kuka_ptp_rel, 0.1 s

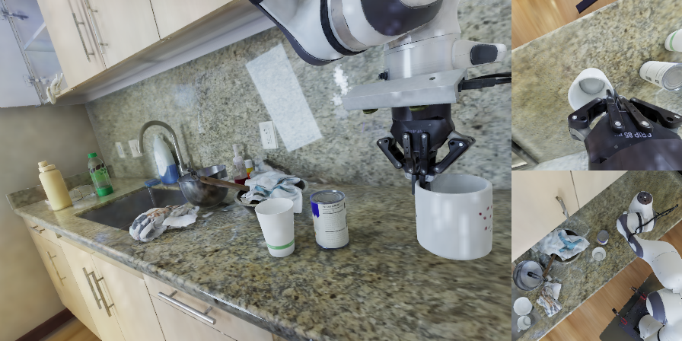R joints -32 28 -6 -98 5 127 -11, 537 -407 324, 2 0 -100, 52 85 1, 7. Camera 89 -351 499, 86 45 -25, 42 -89 -18

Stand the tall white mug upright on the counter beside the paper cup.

PTP_REL {A1 0.86, A2 -2.28, A3 -0.02, A4 -2.66, A5 -0.23, A6 0.51, A7 3.56}
GRIP(0.2)
